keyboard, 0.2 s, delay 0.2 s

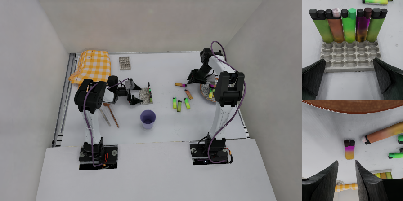R 268 858 600, -17 98 2, -17 -1 -99, 29. L -55 890 513, 98 17 14, 14 0 -99, 90. Camera 917, 1 88 47, 100 -2 0

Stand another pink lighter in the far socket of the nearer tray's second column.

R> a1 s1 z3 L> r1 x1
